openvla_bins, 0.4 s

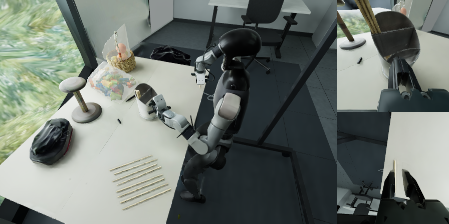R 208 -191 1170, 9 58 81, -99 1 10, 14. L -83 -43 926, -55 -43 72, 83 -41 39, 0. Camera 757, 0 -69 -72

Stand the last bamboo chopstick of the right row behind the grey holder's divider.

128 129 127 128 128 127 44 128 128 128 128 128 128 0
